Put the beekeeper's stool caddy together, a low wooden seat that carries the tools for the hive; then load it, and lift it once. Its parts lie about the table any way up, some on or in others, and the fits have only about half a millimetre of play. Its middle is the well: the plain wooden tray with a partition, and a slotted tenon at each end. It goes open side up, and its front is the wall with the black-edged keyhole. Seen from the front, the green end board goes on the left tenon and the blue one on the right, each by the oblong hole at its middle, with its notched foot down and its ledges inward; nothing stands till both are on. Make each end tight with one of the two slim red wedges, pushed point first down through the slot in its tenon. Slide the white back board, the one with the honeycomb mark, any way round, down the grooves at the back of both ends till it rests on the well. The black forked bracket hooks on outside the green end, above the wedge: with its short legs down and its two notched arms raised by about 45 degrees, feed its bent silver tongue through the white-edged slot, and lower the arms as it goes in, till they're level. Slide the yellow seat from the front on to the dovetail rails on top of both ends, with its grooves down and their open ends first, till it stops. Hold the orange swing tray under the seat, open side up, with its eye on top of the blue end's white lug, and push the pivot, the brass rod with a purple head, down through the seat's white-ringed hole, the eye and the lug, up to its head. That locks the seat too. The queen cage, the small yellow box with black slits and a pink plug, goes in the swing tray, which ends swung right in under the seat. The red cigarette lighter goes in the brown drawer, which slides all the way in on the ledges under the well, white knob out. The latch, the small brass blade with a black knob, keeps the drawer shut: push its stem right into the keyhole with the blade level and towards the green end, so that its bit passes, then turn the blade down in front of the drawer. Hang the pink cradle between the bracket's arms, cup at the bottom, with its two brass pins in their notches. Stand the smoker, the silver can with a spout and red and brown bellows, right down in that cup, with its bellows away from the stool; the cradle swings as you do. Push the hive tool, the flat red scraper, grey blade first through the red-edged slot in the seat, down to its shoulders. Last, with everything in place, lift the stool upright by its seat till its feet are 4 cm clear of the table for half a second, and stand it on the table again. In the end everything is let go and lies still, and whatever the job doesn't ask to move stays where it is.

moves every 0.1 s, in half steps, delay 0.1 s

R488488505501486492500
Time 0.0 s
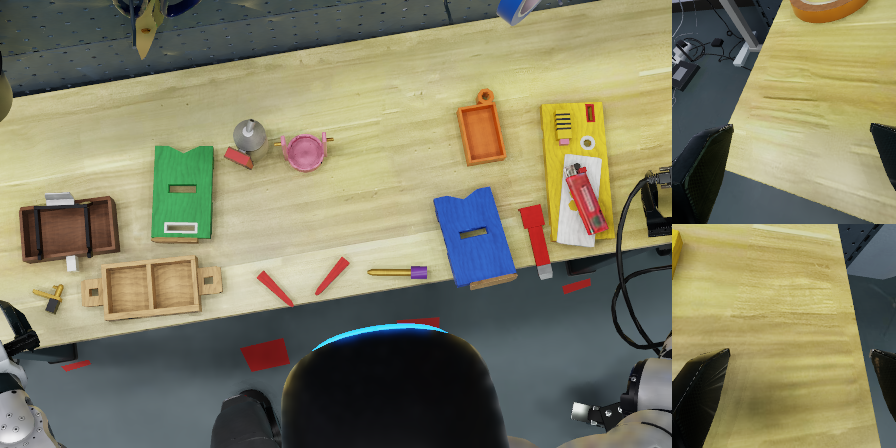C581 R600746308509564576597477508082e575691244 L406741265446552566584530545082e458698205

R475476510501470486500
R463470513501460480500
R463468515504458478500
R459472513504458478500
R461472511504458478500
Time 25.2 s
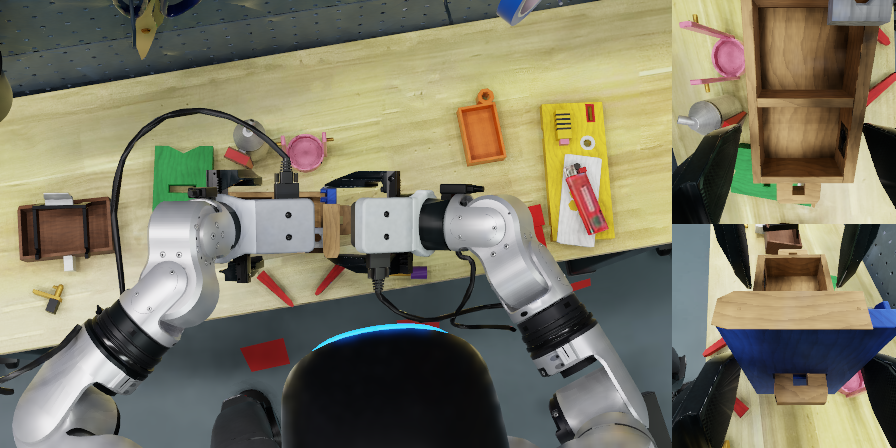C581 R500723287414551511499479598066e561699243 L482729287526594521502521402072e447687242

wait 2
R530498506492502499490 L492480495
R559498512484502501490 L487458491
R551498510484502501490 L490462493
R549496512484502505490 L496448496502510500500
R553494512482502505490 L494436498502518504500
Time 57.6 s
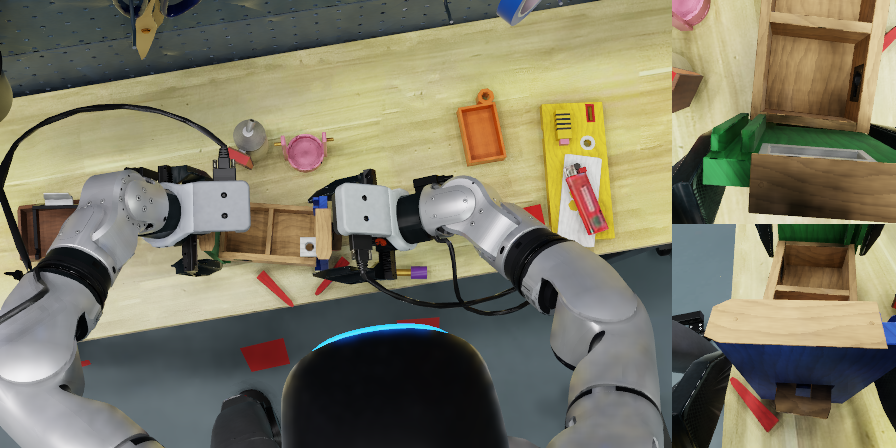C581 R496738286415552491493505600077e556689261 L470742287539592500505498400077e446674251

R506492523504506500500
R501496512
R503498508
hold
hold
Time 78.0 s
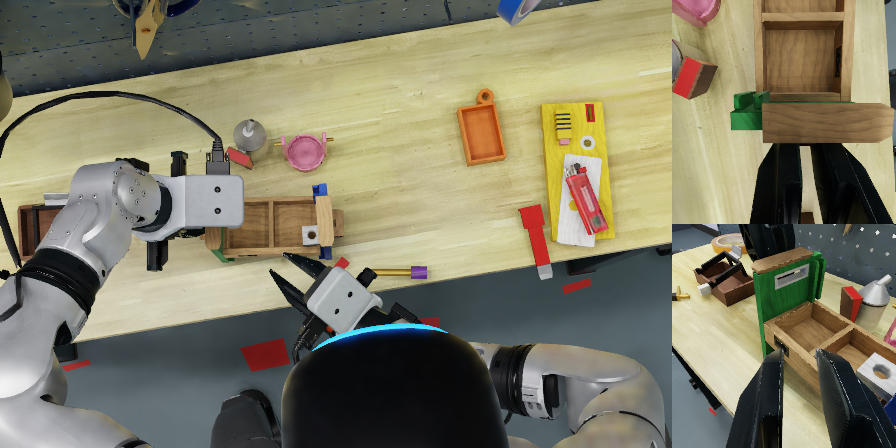C581 R487731278423526558560501580018e560697246 L468735288534594501503500400008e443671250

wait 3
L496508498498496502494
L494512496498494502494
L495518492496494504494
L497524488494496504494
L495522488494496504494
L495526486494498504494
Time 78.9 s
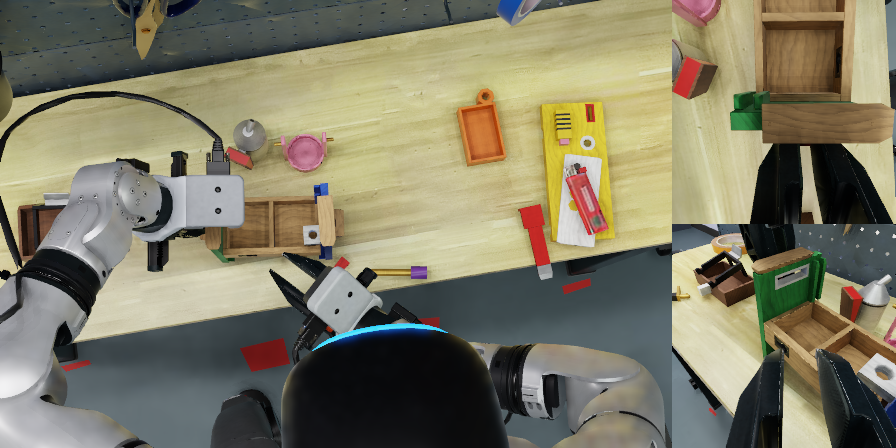C581 R487731278423526558560501580018e560697246 L468735288534594501503499400007e443671250

L500500500500500500494
L500500500
hold
hold
L496500500
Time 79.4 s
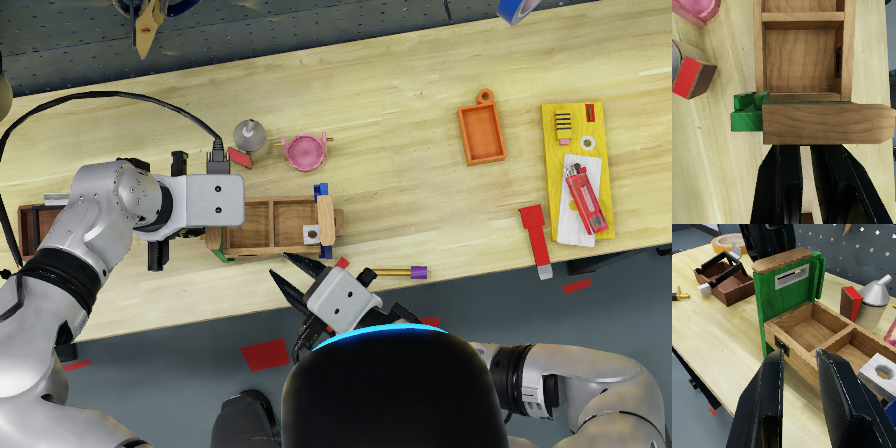C581 R487731278423526558560501580018e560697246 L468735288534594500503499400007e443671250

L494498500
L494498500498498502514
L494498500498498502506
L494498500
L496498500
L496498500
hold
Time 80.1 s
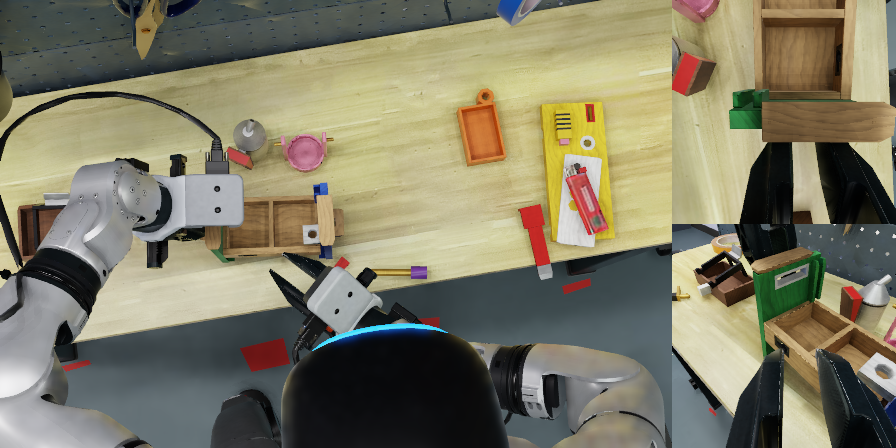C581 R487731278423526558560501580018e560697246 L468736287534594500504499400013e443671250

hold
hold
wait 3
L494478500500500498500
L488458499
L490450499501492482493
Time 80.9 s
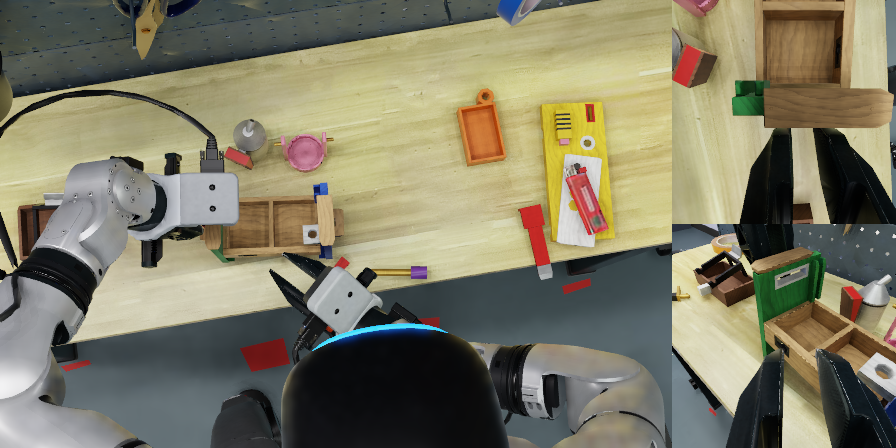C581 R487731278423526558560501580018e560697246 L466734288533594500505498400013e443670249

L500454500502486468493
L506478500502488470491
L508498503503492480500
L512512503501496488500
L512516503501496490500
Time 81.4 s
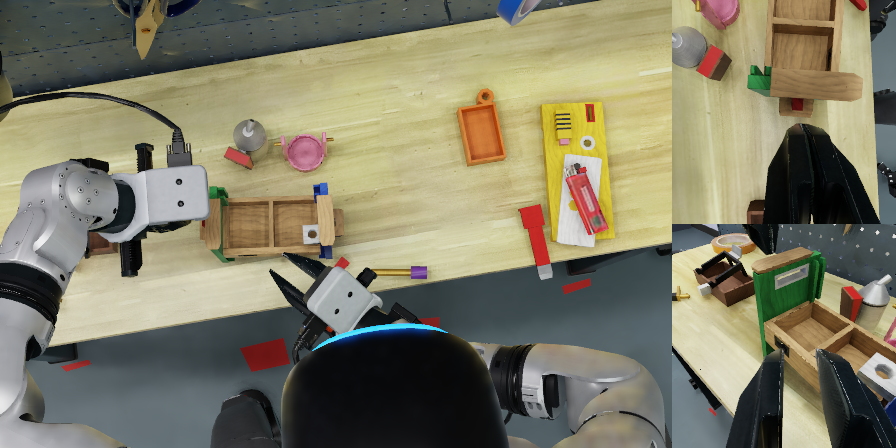C581 R487731278423526558560501580018e560697246 L465728287546589503511498401000e440668246

L512516503501496490500
L508514501501496492500
L508508501500498494500
L506504500
L506502500
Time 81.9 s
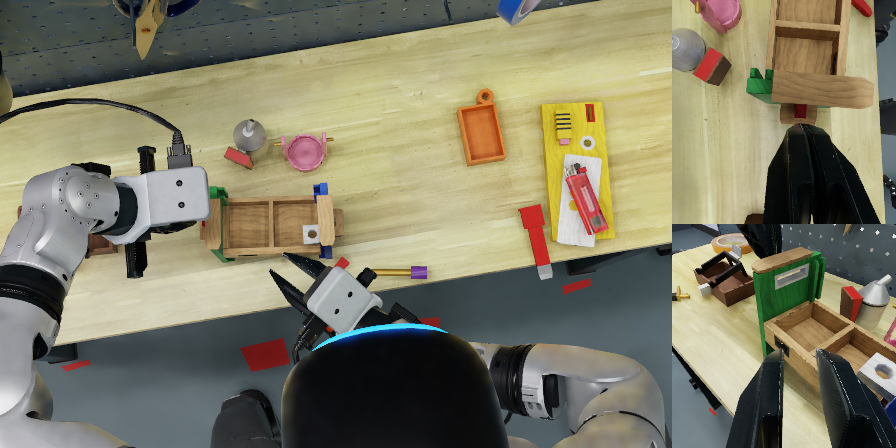C581 R487731278423526558560501580018e560697246 L465731288549587505512498401000e441670246

L506504498
L506502498
L506502498
L506502498
hold
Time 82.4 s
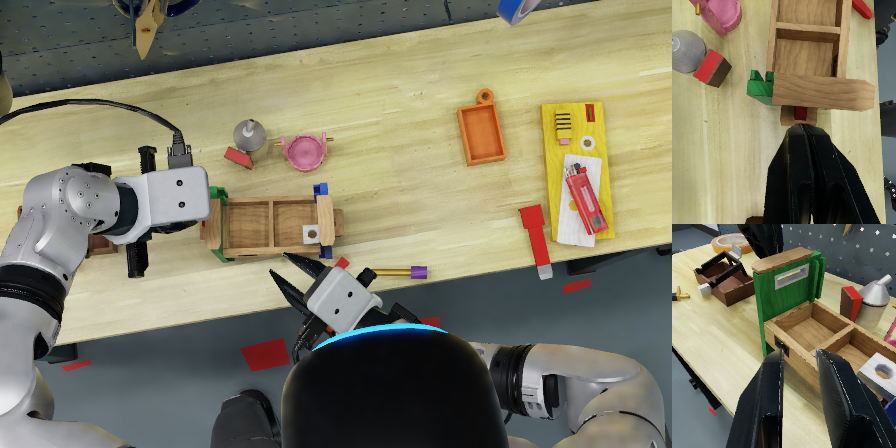C581 R487731278423526558560501580018e560697246 L466731288550587505512498401000e441670246

hold
hold
hold
L502506498
L502512498
L502512498
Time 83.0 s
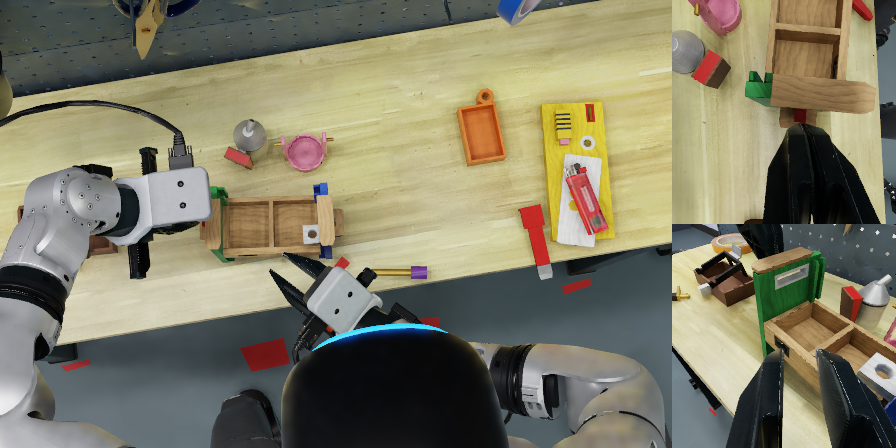C581 R487731278423526558560501580018e560698246 L466732287550586505513498401000e441671246

L498514496
L496514494498500504500
L496514494
L497516492496500504500
L495518492496500504500
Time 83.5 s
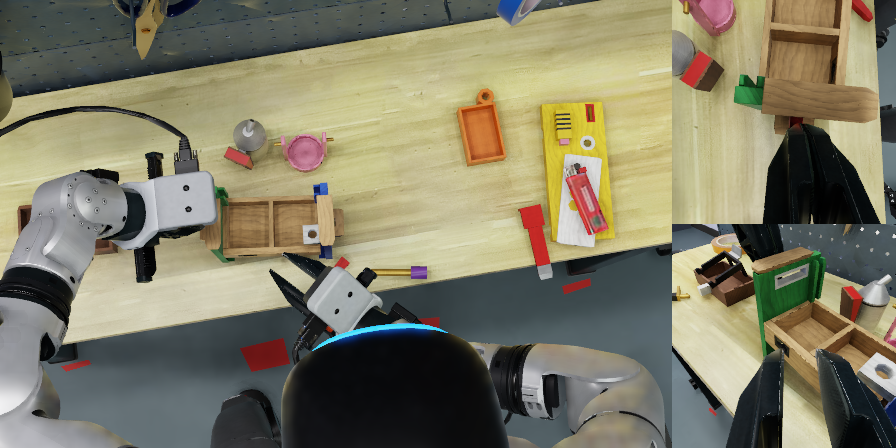C581 R487731278423526558560501580018e560698246 L467734287551586504513497401000e441672246

L495516492496500506500
L495518490496502506500
L495524486496500506500
L493526485496500506500
L500500500500500500500
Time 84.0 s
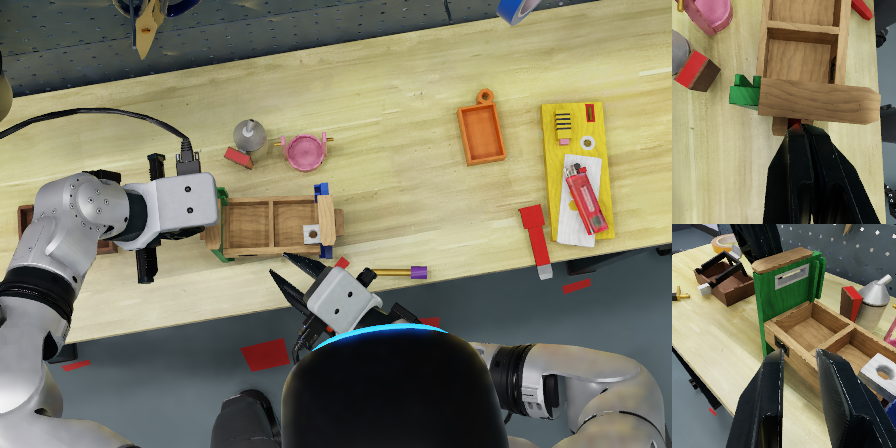C581 R487731278423526558560501580018e560698246 L468735286551586504513497401000e442673246

hold
hold
hold
R522464508498504498500 L492482497
R543426513496508496500 L486460497
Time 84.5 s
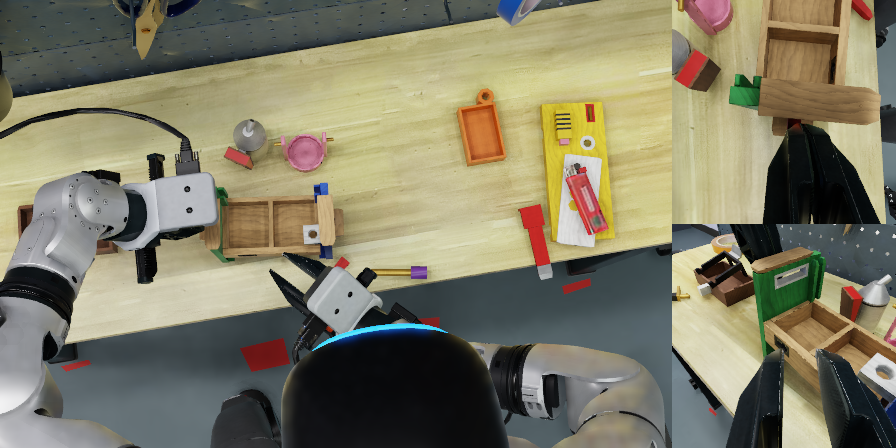C581 R488730278423527558560501580018e562696246 L467734286551586504513497401000e441672246

R567400521492514495500 L500424494502496496514
R573394521490516495500 L520402495505494490508
R573414523490516497500 L539404489505492488514
R567432521490514497500 L549418487505490486508
R565448523492514497500 L551426486507488486506
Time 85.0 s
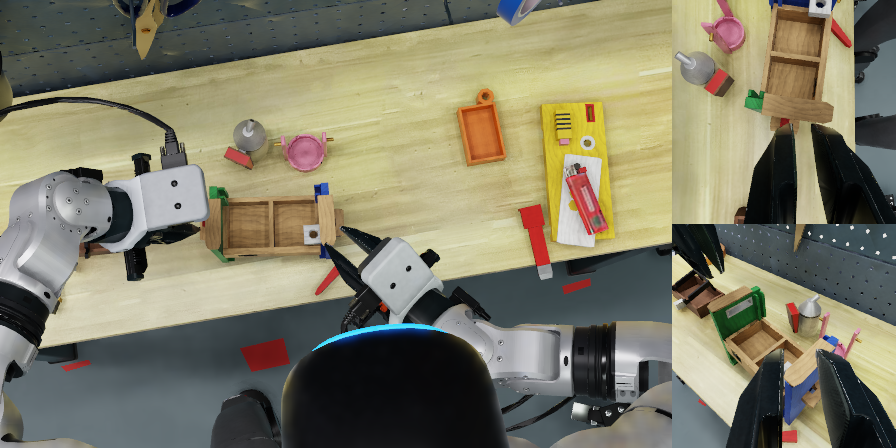C581 R503713283431534564568501573018e577685250 L469719285553585508519497402013e437664241

R545462519494510498500 L537446493505490488500
R549476522496510498500 L539458491505488488510
R560486524494512496500 L543464487507482488510
R580490532494516494500 L549462481507478486506
R555490522496512498500 L539474483505484490500
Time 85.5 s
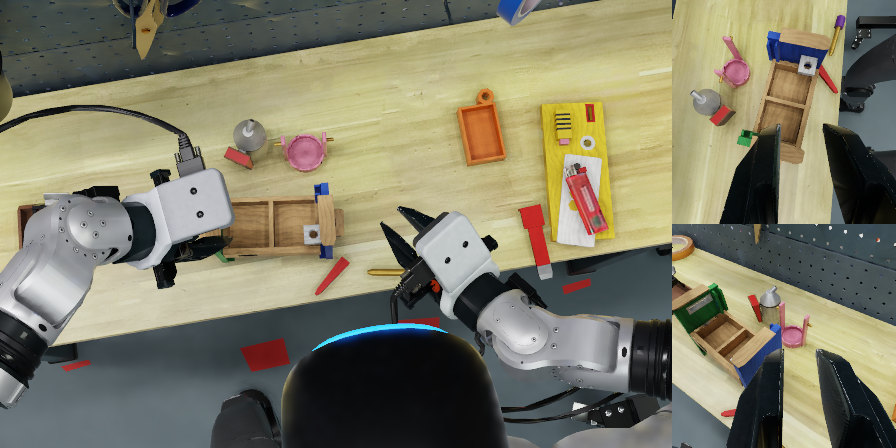C581 R517709287439542568575501566018e585674249 L478709282558579518530499405025e435658237

R553504522496512500500 L535492484503484490508
R556520524496512498500 L533508484505480490508
R576532532494516494500 L538514479505476490505
R558522526498512494500 L529508486505484492500
R552530526498512494500 L529526484502482494509
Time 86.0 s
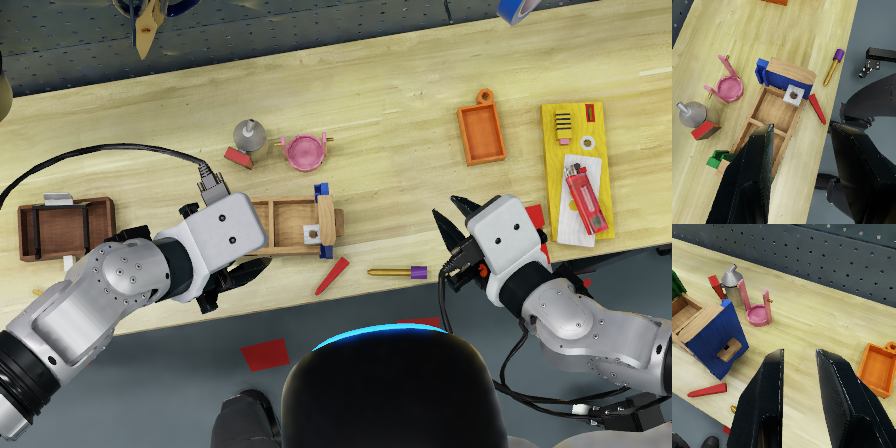C581 R529713291446547570580503560018e589668245 L486710278560575529544499410033e434658234

R550544524498510496500 L529550482502476494509
R554550524498510494500 L536558477503476492506
R539530517500508496500 L529560482505476492500
R521510512 L525566486504476494500
R510500507 L523574486504478496500e515576489
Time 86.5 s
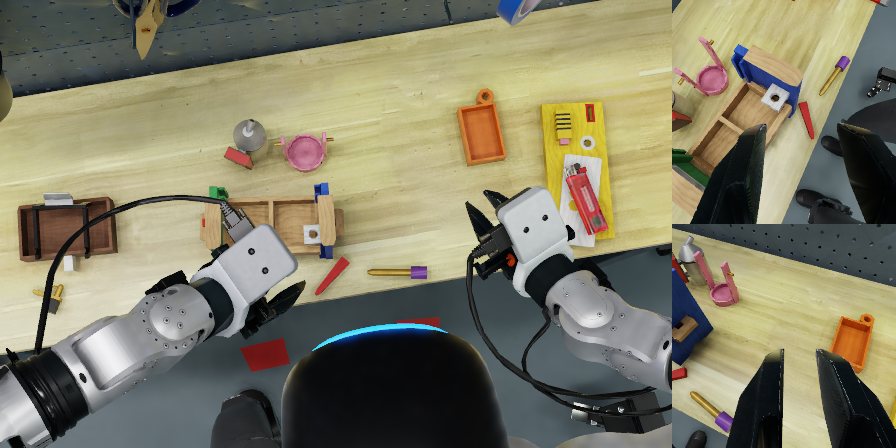C581 R537721294452550572584502555018e589670244 L494723273556572541561497420042e436668234

R508498507 L515576489504478498500e519576485
R508498507 L510572495506480500500
R508498507 L506562500506484502500
R506498506 L507552492504490500500
R504498504 L505542492502494500500
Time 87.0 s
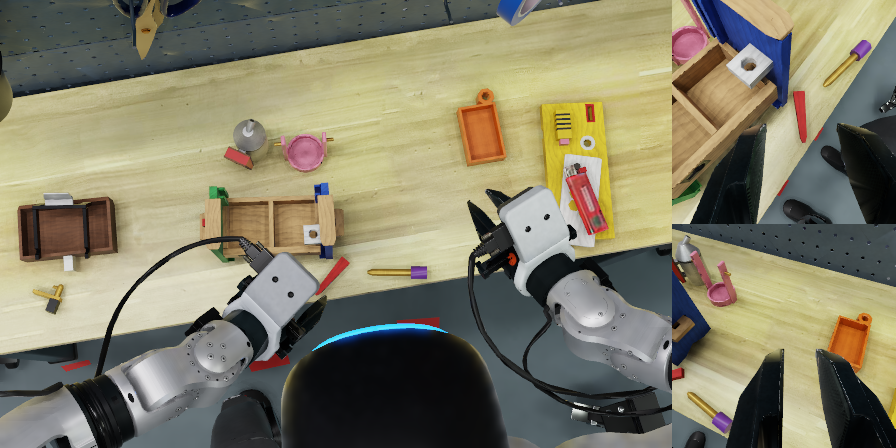C581 R538721294452550572584502554018e589670244 L497738271550571549572498431042e440682232

R504498504 L505536492502496500500
L507532490
L507528490500498500500
L507522490
L507518490500500498500
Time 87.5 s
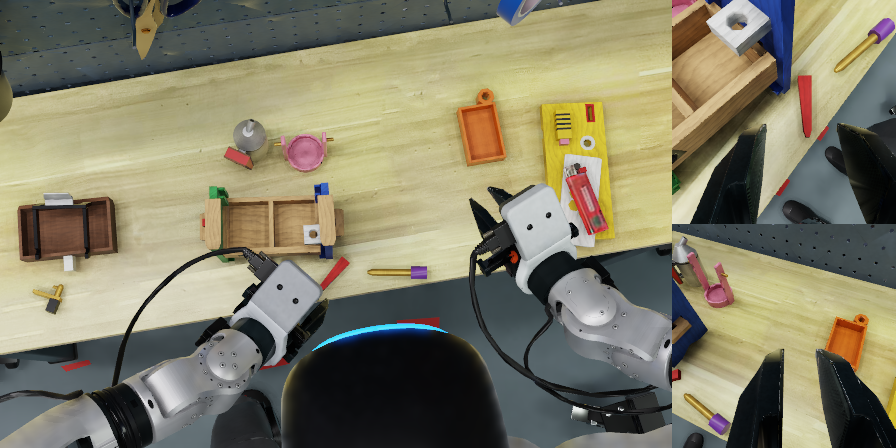C581 R538721295453550573584502554018e589670244 L497745271547571552575499434042e442686230

L507516488
L509516489500500498500
L511516489
L509512489
L507506490
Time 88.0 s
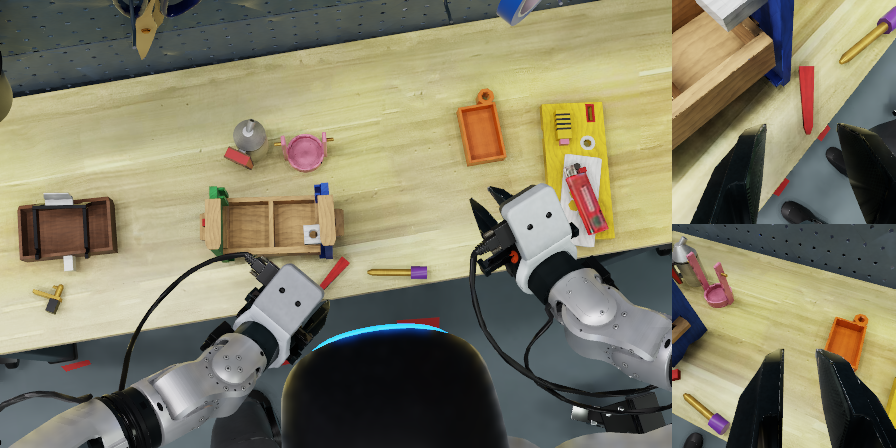C581 R538721295453550573584501554018e589670244 L497749271546571553576499435042e444688230

L507502490
L509500489
L511500489
L511498489
L509498493
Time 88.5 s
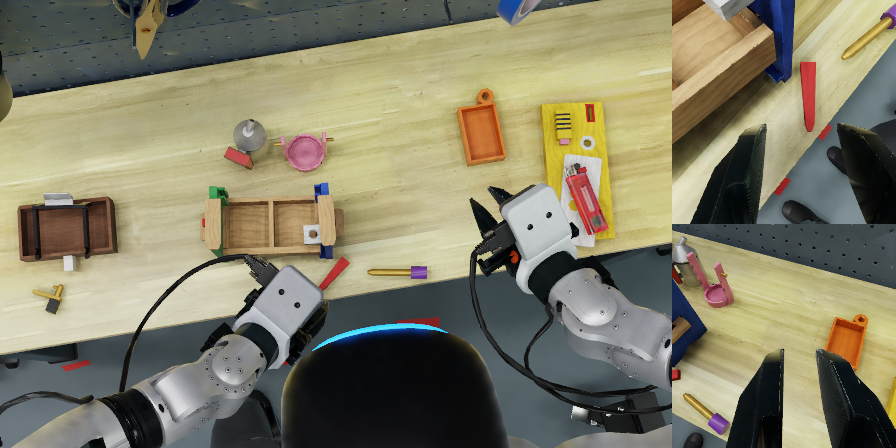C581 R538721295453550573584501554018e589670244 L497749270546572553576499435042e444689230

L506498494
L502500496
hold
hold
hold
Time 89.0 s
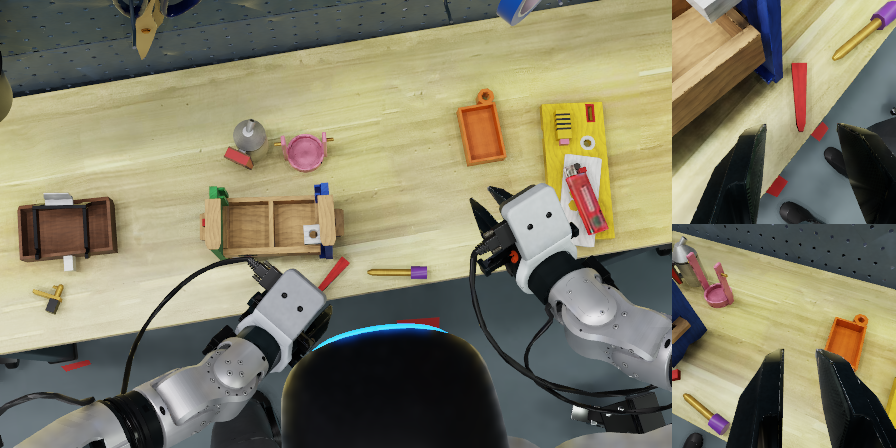C581 R538721295453550573584501554018e589670244 L498749270547571552575499434042e444689230

hold
L504504504500498500492
L506508506500498500492
L507512509500498500495
L505514512
L507512515
L507512515
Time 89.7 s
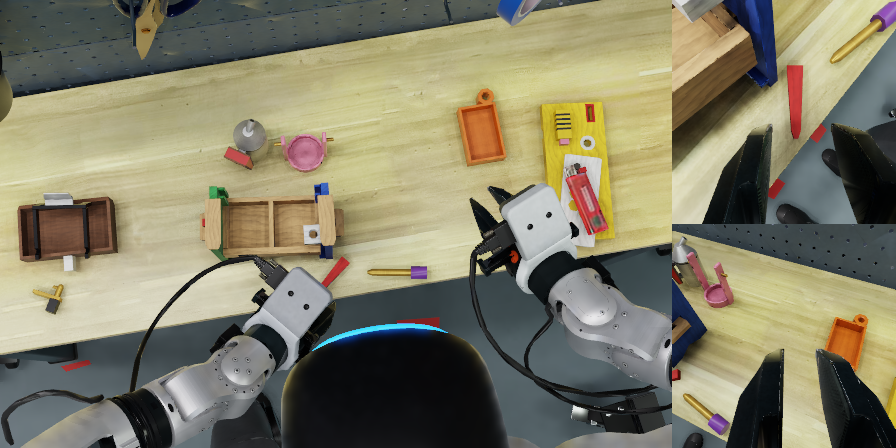C581 R538721295453550573584501554018e589670244 L500751270547571552576498435035e446691230

L503508512
L503508512
L505510514
L509510515
L507512515
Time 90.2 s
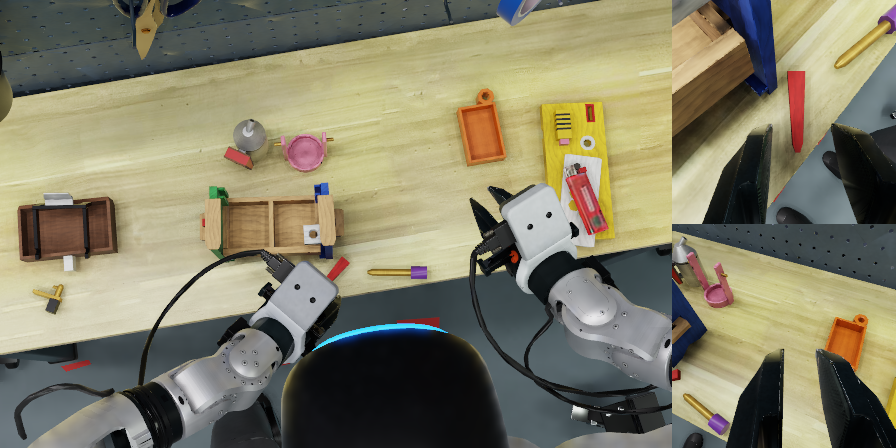C581 R538721295453550573584501554018e589670244 L501753272547571552576498435035e448692231

L505510512
L501506510
L497502508
L496502504500500502465
L496502504500500502465
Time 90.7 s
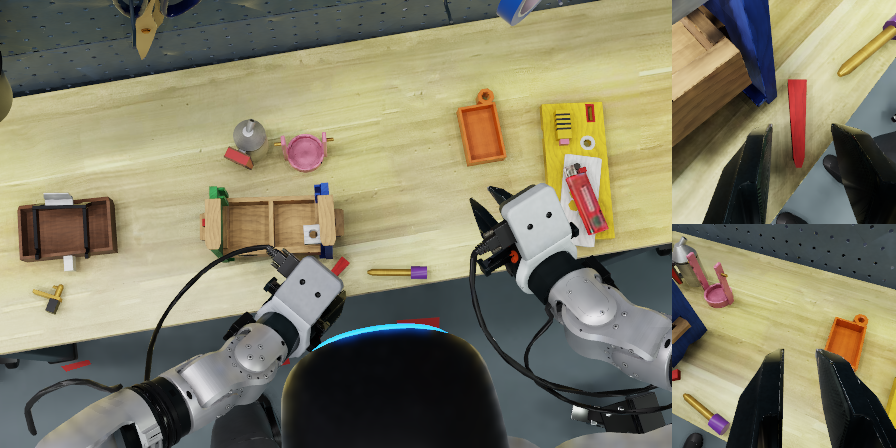C581 R538721295453550573584501554018e589670244 L502754274548570553576498435028e450694232

L498502504500500502479
L498502502500500502494
L498502502500500500494
L498502500500498500494
hold
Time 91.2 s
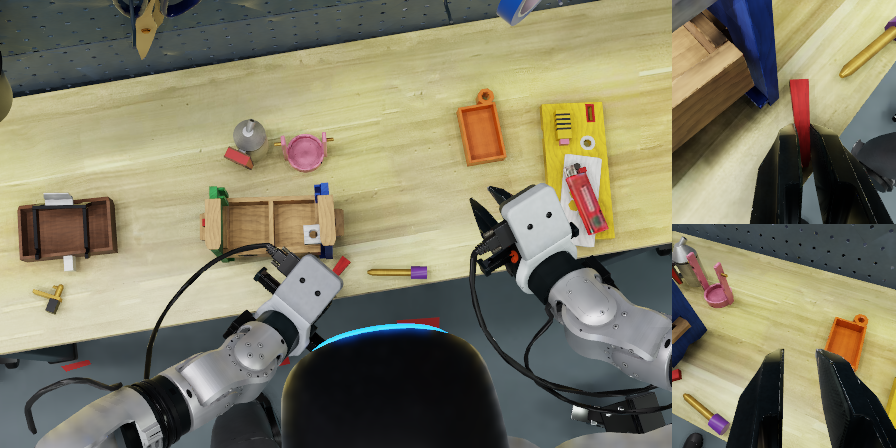C581 R538721295453550573584501554018e589670244 L502754274548570553575498434008e450694232

hold
hold
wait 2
R484504499490488503500 L500480498
R466508500481476507500 L502458496502500498494
R462512499475474508505 L509432485508504495494
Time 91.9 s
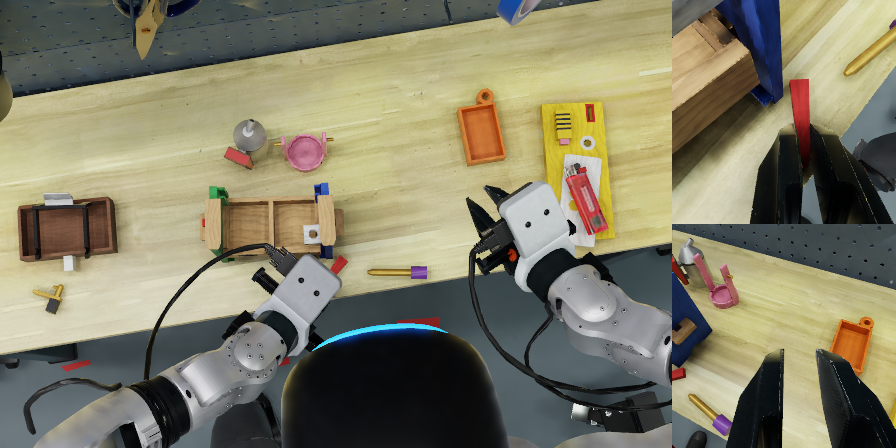C581 R536720295449550569582504558018e589670245 L501753274546571553576499435008e449693232

R464514493471476510505 L518416477519506491494
R471512492475482510500 L518426473519506491494
R473506492477484512500 L520422479525508490494
R472502494475484516500 L519416485529508488494
R474500496479488515500 L517420489529508488494
